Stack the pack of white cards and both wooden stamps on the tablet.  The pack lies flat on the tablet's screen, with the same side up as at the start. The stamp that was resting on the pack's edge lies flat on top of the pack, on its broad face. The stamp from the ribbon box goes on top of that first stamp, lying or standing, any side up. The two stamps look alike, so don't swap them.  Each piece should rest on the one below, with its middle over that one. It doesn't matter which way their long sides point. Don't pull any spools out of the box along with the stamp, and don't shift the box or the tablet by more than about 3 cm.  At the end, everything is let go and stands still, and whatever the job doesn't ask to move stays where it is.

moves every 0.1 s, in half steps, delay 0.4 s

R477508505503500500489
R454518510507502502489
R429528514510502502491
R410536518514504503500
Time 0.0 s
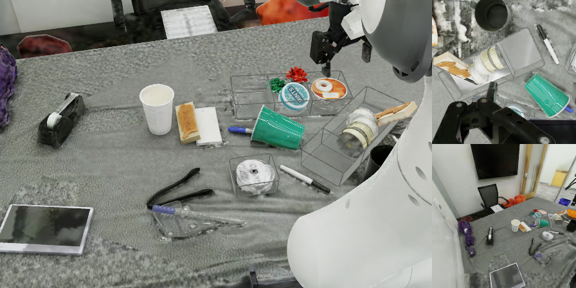C545 R568657461515599502408515463083e559552346

R412534517514506503500
R412534517514506503500
R413534518514506503500
R412534520515506505500
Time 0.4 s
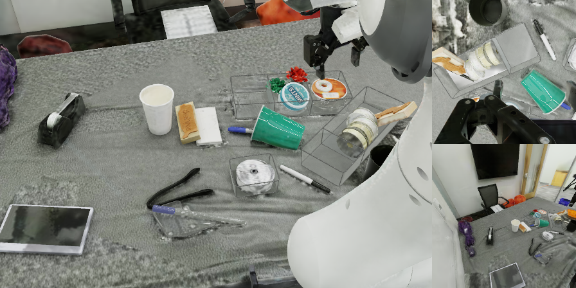C545 R562659462515599505408515463072e558552346

R430528516513506502500
R430530516513506502500
R427530519513506502500
R420532523515506502500
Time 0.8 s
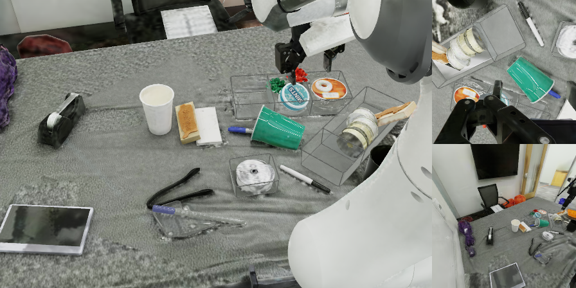C545 R549664464513599511408516465072e556552348

R434528517513504502500
R431530517514504500500
R429530520514504500500
R419532521514504500500
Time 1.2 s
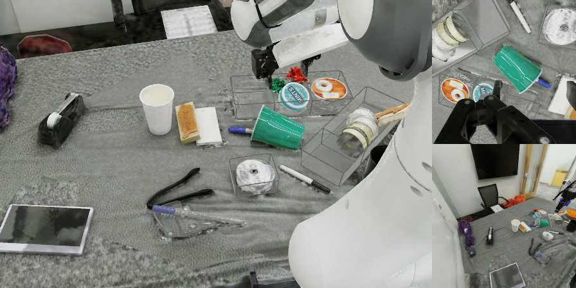C545 R537668466512598516407516468072e554553351

R431528517511504500500
R430530519513504502500
R427530524513504502500
R417534528515506502500
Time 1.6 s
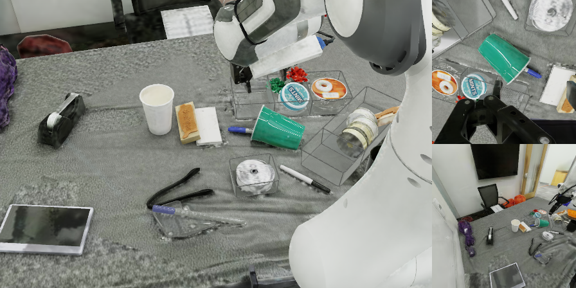C545 R526672468511597522406518470072e552553355

R431528526513504502500
R427534527513504502500
R425540531514504503500
R420546534515506502500
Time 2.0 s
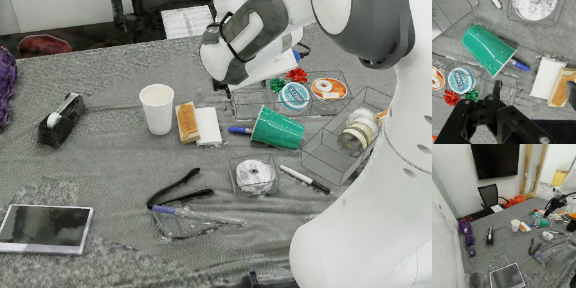C545 R516677469511596527406519472072e549554359

R431540529511504503500
R431546529511504503500
R431552532514504503500
R427558533517506503500
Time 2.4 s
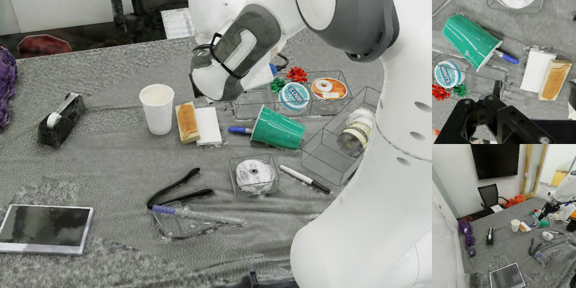C545 R506682471511594533405520475072e546556365

R438552530514504503500
R442554529513504505500
R449552531513504505500
R454550530511504503500
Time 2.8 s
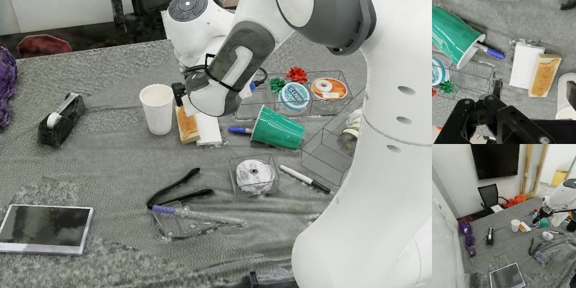C545 R496689473510592538405520477072e542559372

R458546528511502503500
R464532526508502503500
R471526524508502503500
R475520523508502503500
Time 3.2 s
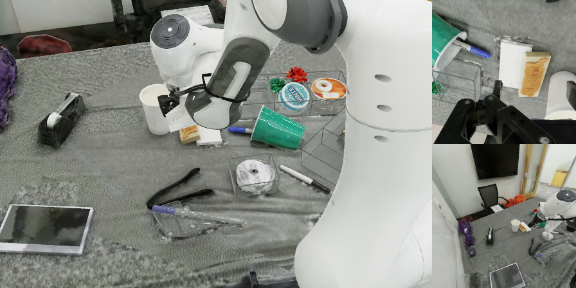C545 R489697474510590543404520480072e536564378

R478518520507500502500
R480518519507500502500
R481518518507500502500
R481518518506500503500
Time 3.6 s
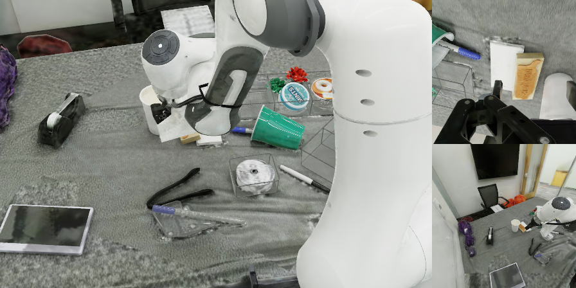C545 R485703475510589545404520482072e532567382

R480518516506500503500
R482512516
R487508515
R488502514
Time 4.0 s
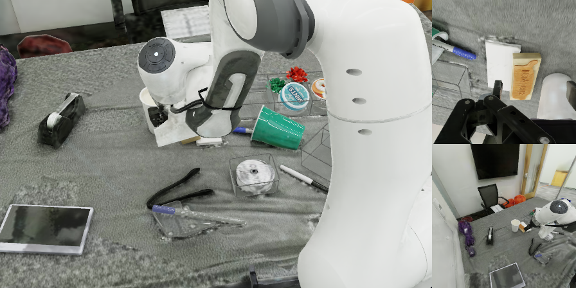C545 R483706476510588547404521482072e530569384

R491500514
R491498514
R492498512
R492498512
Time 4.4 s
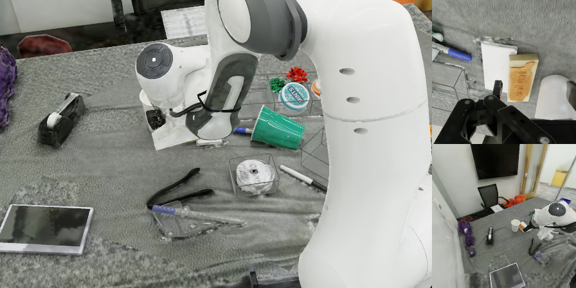C545 R482708476510587548404520483072e528570385

R491500511
R491500511
R491500511
R491500511
R492498512
R494500511
R496500507
R496500504
R497500503
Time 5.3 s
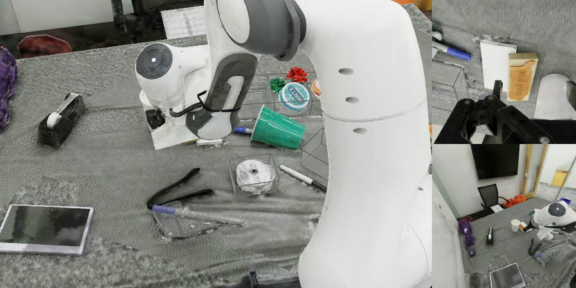C545 R481708477510587548404520483072e528571385

hold
hold
hold
hold
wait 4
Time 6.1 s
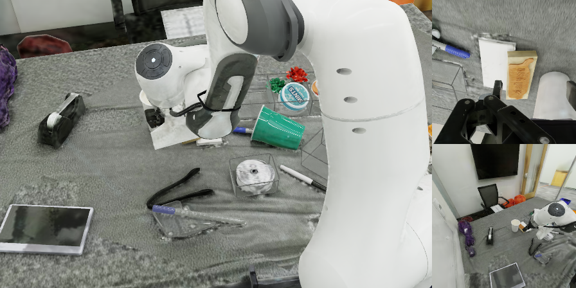C545 R481708478509587549404520483072e528571386

hold
R504518513
R506538524
R510562537
R510576543
R507572543500498500500
R501564540
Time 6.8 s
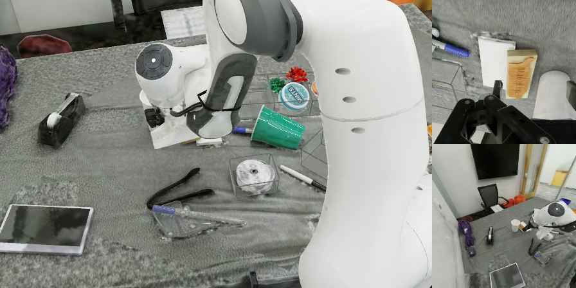C545 R481708479509587549404520483072e527572387

R497552535
R496540531
R495532527
R496524523
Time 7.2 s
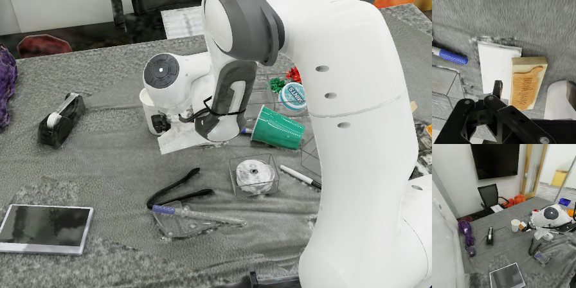C545 R483718483509587549404520482072e524578392

R498520518
R499518517
R500518514
R500518514
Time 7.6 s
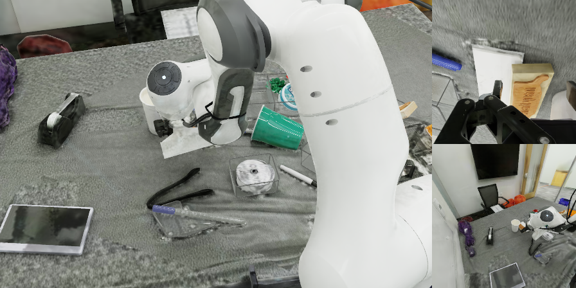C545 R483724487509587549404520482072e522584397

R500514511
R498510510
R498504507
R500500506
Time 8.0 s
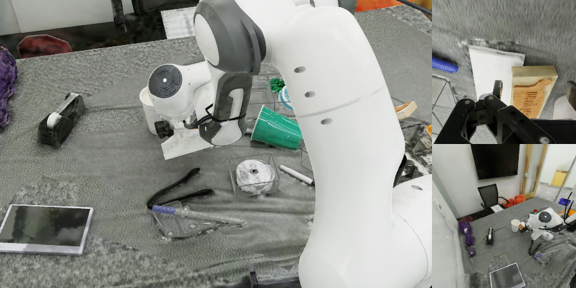C545 R483727489509586549404521482072e521587398

R501498504
hold
hold
hold
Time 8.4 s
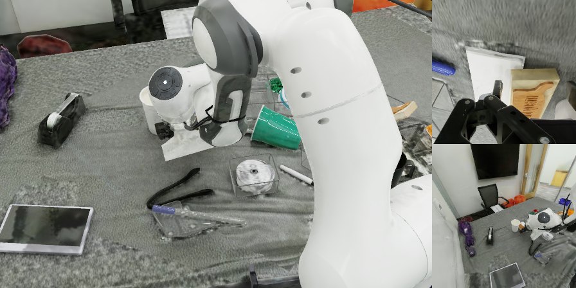C545 R483729490509586549404521482072e520588399

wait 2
R500500500499500501460
R500500500500500500460
R500500500500500500460
R499500499500500500460
R499500499500500500460
R499500499500500500460
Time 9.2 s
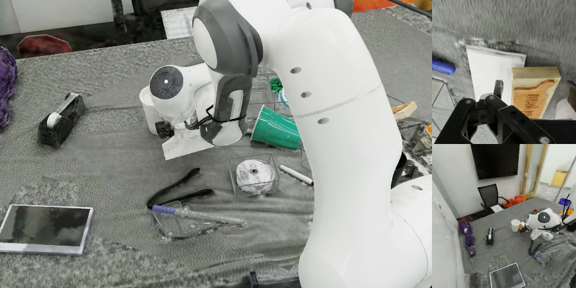C545 R483728491509586550404520482066e520588399

R499500499500500500460
R499500499500500500460
hold
hold
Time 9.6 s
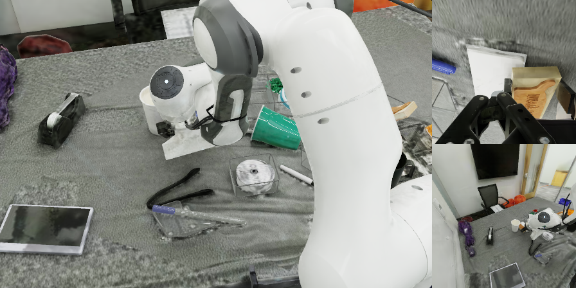C545 R484728491509586550404520482051e520588399

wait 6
R500494500499500501490
R501488499498500504490
R501486499
R506480500498502504490
R510476499498502507490
R510472499498502507490
R514470498498502507490
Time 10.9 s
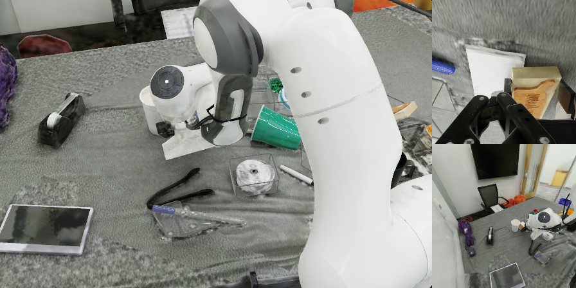C545 R483728491508586550404519482051e521588400

R517470495498502507490
R519472491497502506490
R523474489497502506490
R526476487497502506490
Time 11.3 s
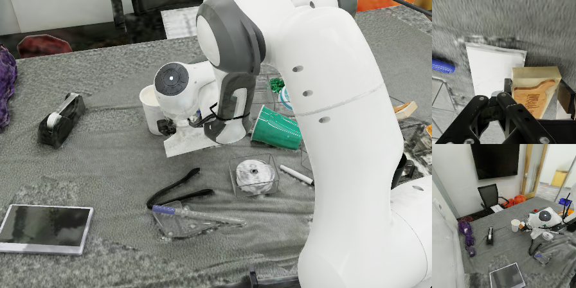C545 R483727491505587549403516482051e522588400

R526478487497502506490
R529480487
R530482488498502504490
R529482487
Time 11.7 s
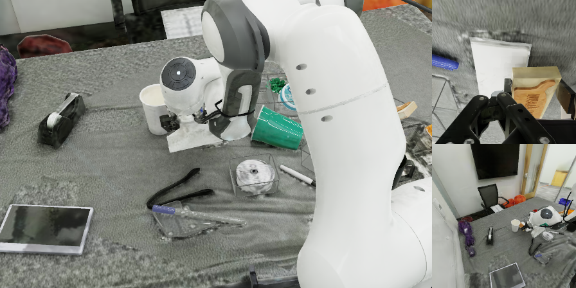C545 R485726493503587549402513483051e523587400

R530482488500504506490
R530482488498504507490
R529482490500502506490
R529482490498502504490
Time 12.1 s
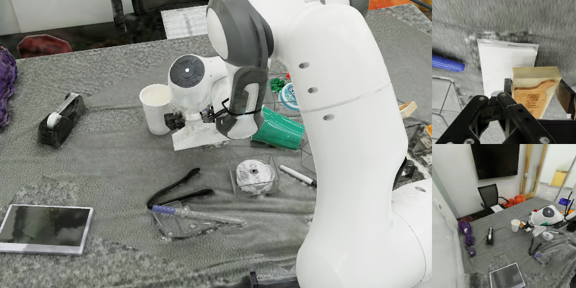C545 R487725493501588548402510483051e525587401

R529482490498502504490
R524484491498504504490
R526484490500504506490
R527486491498504507490
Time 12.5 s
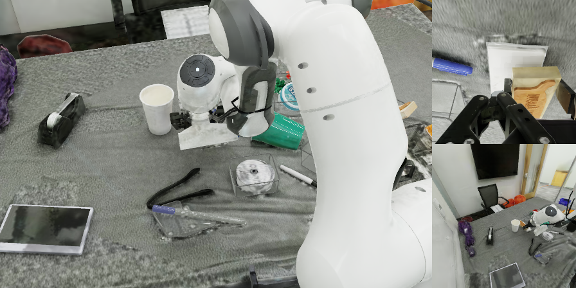C545 R490725493498588548402507484051e526587401

R526486492498502507490
R520492495
R517500495
R511502498
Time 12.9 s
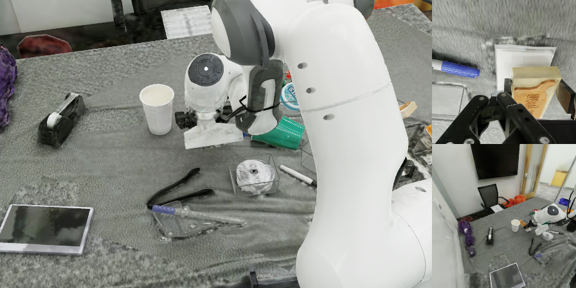C545 R493725492496588547401504484051e527587401

R504506502
R498510507
R497512508
R494514508
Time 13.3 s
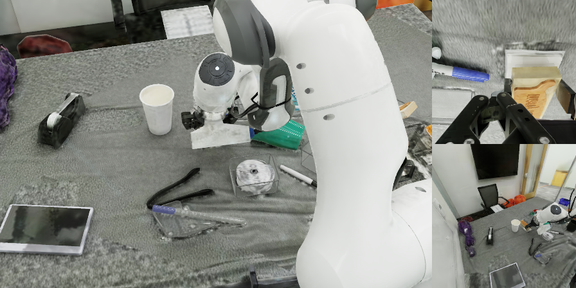C545 R496725491495588546401502485051e527587402

R493516510
R491516508
R494520508
R494524508
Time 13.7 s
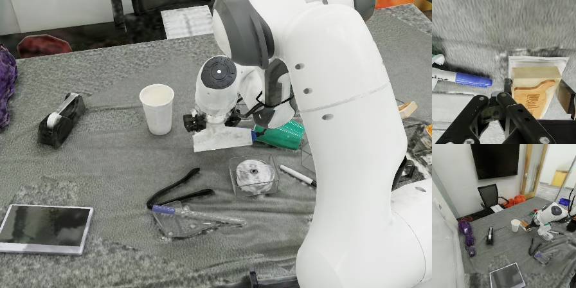C545 R497727490495589546401502485051e527587402

R496526507
R500500500500500500490
hold
hold
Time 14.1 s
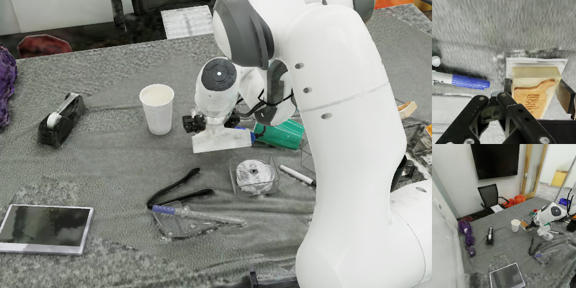C545 R496727491494588546401501485051e527588403

hold
R500500500500500500532
R500500500500500500532
R500500500500500500532
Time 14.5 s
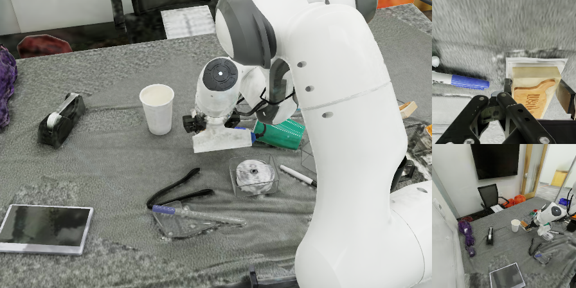C545 R496727491493588546401501484051e528589404

R500500500500500500525
R503500500500500500517
R504500502500500500509
R504500502
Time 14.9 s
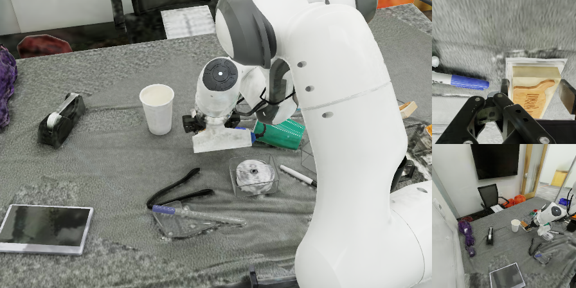C545 R496727491493588546401500484062e528589404

hold
hold
hold
hold
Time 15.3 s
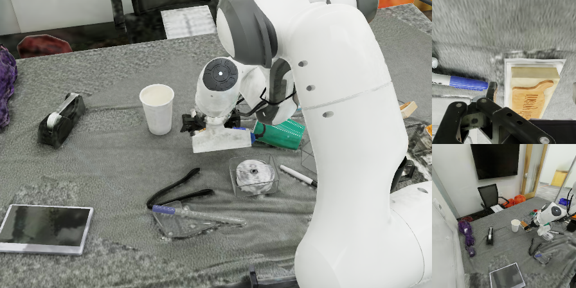C545 R496728491493588546401500485083e528589404

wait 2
R497500503497498497500
R500500506494500497500
R500502508486500497500e548488510
R501502499486500497500e560486512
R506502497480500496500e588486519
R510494499477500496500
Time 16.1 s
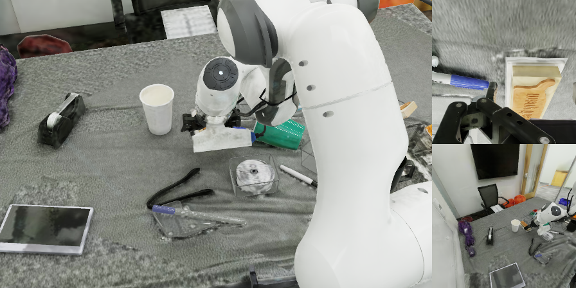C545 R496727492493589546401500485083e529589404

R511488498482500498500
R510488499482500498500
R506494500479500495500
R500498497482500495500
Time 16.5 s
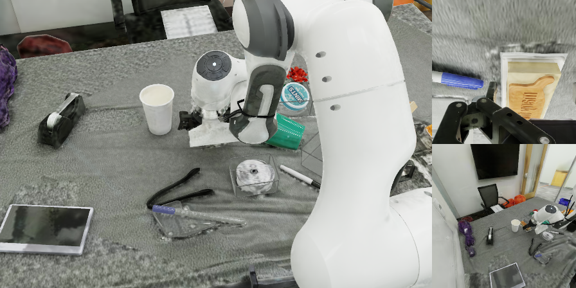C545 R494729494495591540401501485083e535589407

R496500504480502496500
R495506510479502498500
R495510510482502498500
R492512515480502499500
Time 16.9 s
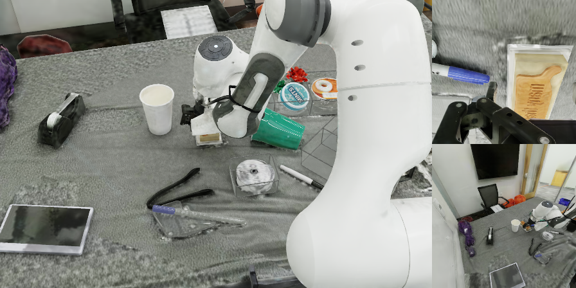C545 R496728495496595532401501484083e546589409

R492516515477502499500
R491516514482502501500
R491516517480502499500
R491518517477502499500
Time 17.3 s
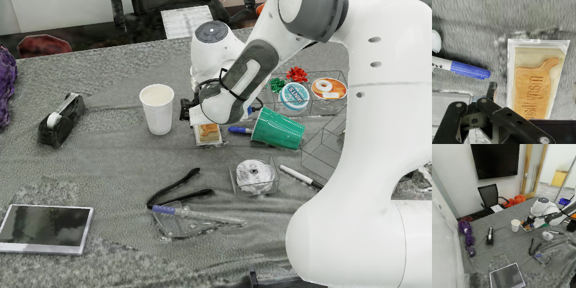C545 R496727496498597523401502484083e550590410

R490518512480502499500
R487518515479502501500
R487520515475502499500
R487520512479502501500
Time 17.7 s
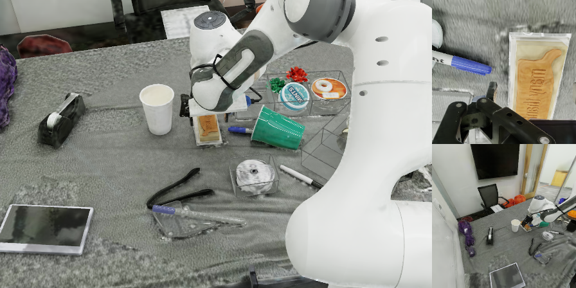C545 R496727498500599515401502485083e552593412

R485524511486502502500
R486530508491502503500
R487528501493502501500
R490528498
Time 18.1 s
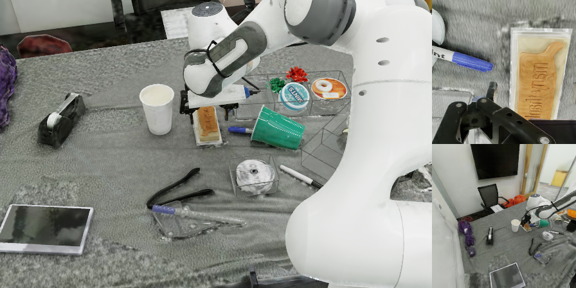C545 R496727499502600505401502485083e552597414

R489526497
R489522497
R489524497
R490526498
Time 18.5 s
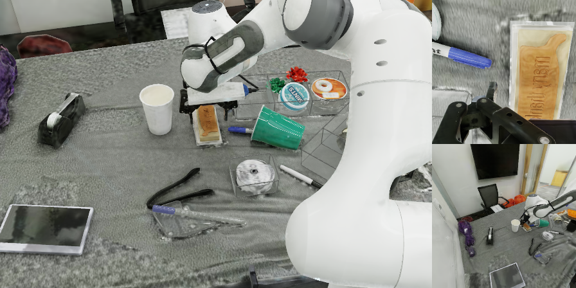C545 R496729501501600502401501485083e552601416

R490524498
R489526500
R490528501
R490526501
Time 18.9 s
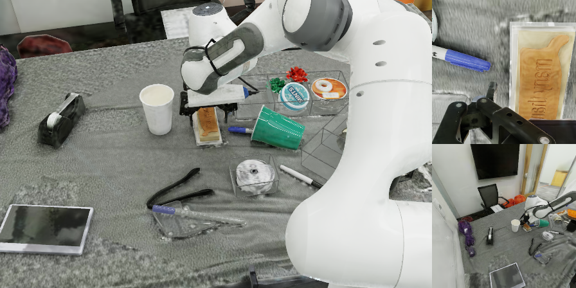C545 R496731501501600501401501485083e552602417

R490528501
R490530501
R491528503
R493530504
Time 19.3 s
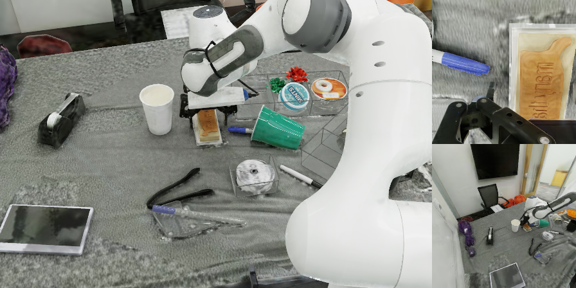C545 R496733500500600500401500486083e552604417

R500500500500500500500
hold
hold
hold
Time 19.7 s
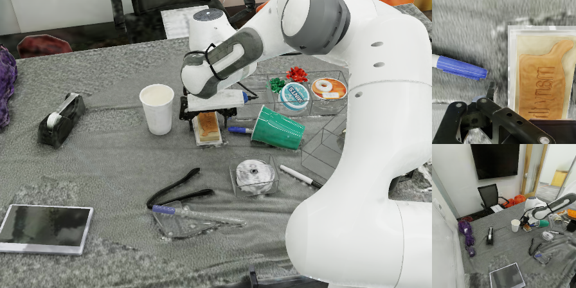C545 R495735500500600500401500486083e552605418

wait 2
R499500499500500500460
R499500499501500499460
R499502499501500499460
R497508494499500499460
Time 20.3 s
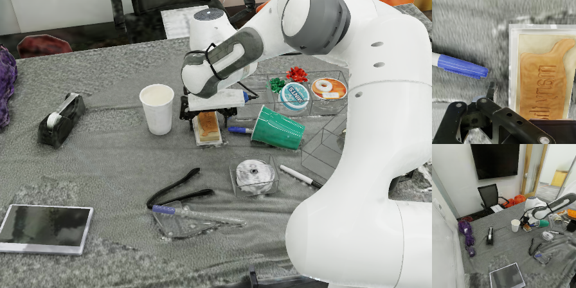C545 R495735500500600499401500486083e552605418

R497512491499500499460
R497512491499500499460
R497512491499500499460
R497512491
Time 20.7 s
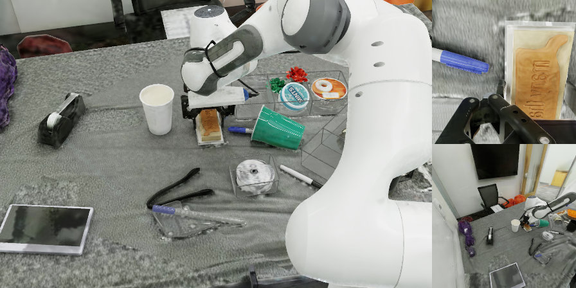C545 R495733501499600500401499486066e552604417

R497512491
R497512491
R499512493
R499512493
R499514493
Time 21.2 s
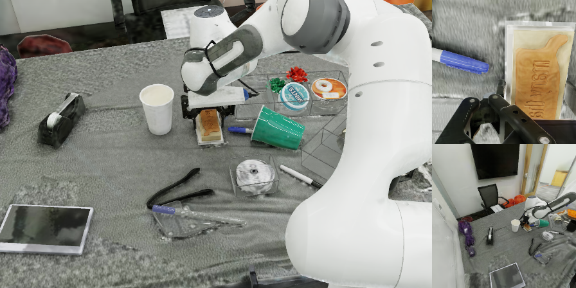C545 R495733501500600500401500486065e552604417

R499512493
R499512493
R499512493
R499512493
R499512493
R499512493
R497498491
R499482490
R501452483
R502424476500496500490
R507386458499492499490
R512362440499490499490
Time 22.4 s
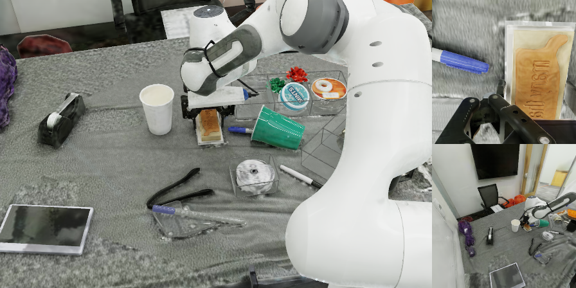C545 R495733501500600500401500486065e552603417

R513350417497488497490
R511348400499486496490
R514390416499490496490
R499408405499478496490
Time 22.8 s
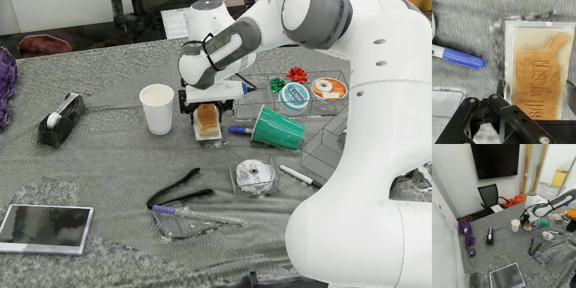C545 R494726500499600500401499484065e552598414

R482422399499468496490
R467438397497462497490e492430433
R457446401499462496490e487440439
R456452409500462494490
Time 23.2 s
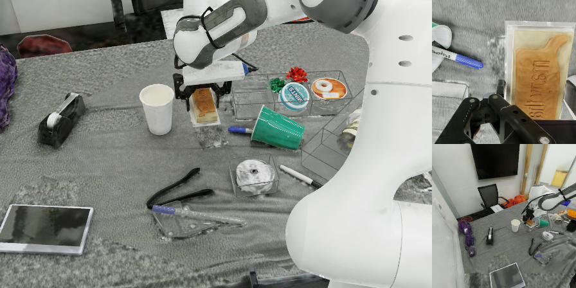C545 R492707491498600500402498478065e555584406

R473462435502474496490
R470466438502474496490
R465470439502472496490
R454470433503468497490
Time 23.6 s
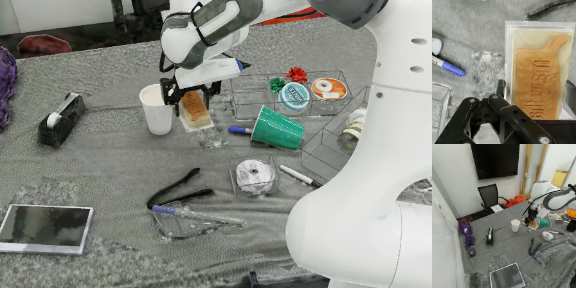C545 R485700477498600499408498462065e554576399

R464472446503474497490
R459474448503474497490
R454476447503472497490
R444478443503468497490
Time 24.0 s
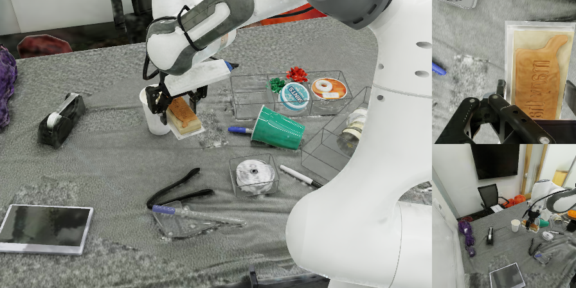C545 R478697468498600499414498449065e552572395

R458480455503476497490
R455484457504476496490
R452486457504476496490
R442488453504472496490
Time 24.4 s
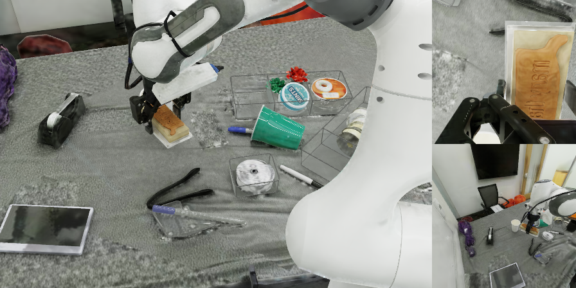C545 R470696460498600498422497438065e549571393

R453490464504478496490
R449496466504476496490e473502498
R442502467504474496490e469510505
R432506465506472497490
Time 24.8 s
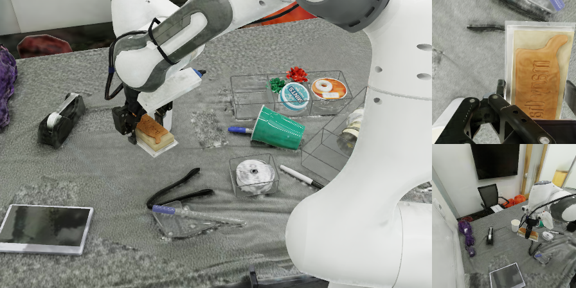C545 R461695452498600498430497429065e546570392

R444504478504478499490
R436506481504478499490
R431508485504476499490
R420512479504472499490
